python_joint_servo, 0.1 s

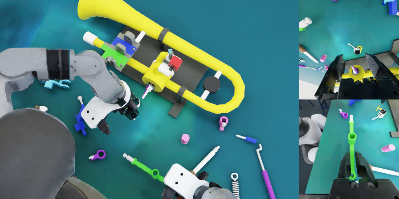R joints 18 -56 -6 -23 13 7 68, 150 -159 55, 13 70 -70, 99 -17 1, 10. L joints -92 34 -83 13 34 -51 -55, 274 4 73, 15 -14 -98, 49 87 -5, 56. Camera 6 -175 949, 33 14 -93, 40 -92 0
right.servo_j([0.308, -0.975, -0.111, -0.403, 0.226, 0.121, 1.187])
right.gripper.move(0.010)
left.servo_j([-1.608, 0.587, -1.449, 0.225, 0.599, -0.888, -0.967])
left.gripper.move(0.056)

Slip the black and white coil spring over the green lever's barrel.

right.gripper.move(0.000)
left.servo_j([-1.609, 0.608, -1.424, 0.252, 0.783, -0.967, -0.815])
left.gripper.move(0.055)
